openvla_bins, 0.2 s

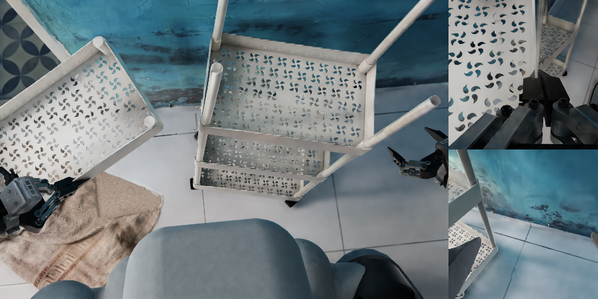R 418 -27 1061, -38 -57 73, 89 -44 12, 101. L -236 52 778, 69 -33 64, 55 82 -17, 2. Camera 1395, 0 -21 -98

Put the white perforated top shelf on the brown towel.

128 128 128 128 128 128 255 123 136 148 127 124 126 0
